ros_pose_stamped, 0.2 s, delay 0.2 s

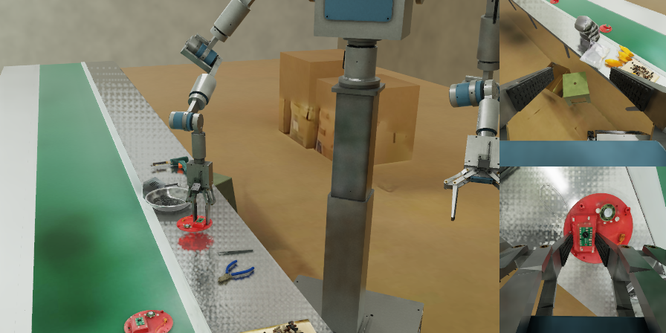R 241 -469 53, 0 1 -100, 12 -99 0, 38. L 561 406 353, 73 3 -69, 2 -100 -3, 92. Base. Camera 1733 378 875, -86 -38 -34, -41 91 0
right_pose: {position: {x: 0.2415, y: -0.4689, z: 0.0527}, orientation: {x: -0.998, y: -0.062, z: -0.001, w: 0.002}}
right_gripper: {position: 0.0383}
left_pose: {position: {x: 0.5611, y: 0.4055, z: 0.3532}, orientation: {x: -0.919, y: -0.002, z: -0.395, w: 0.015}}
left_gripper: {position: 0.0924}
base: {forward: 0.0000, left: 0.0000, turn_left: 0.000}

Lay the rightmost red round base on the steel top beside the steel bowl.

right_pose: {position: {x: 0.2186, y: -0.4649, z: 0.0521}, orientation: {x: -0.998, y: -0.063, z: 0.000, w: 0.003}}
right_gripper: {position: 0.0203}
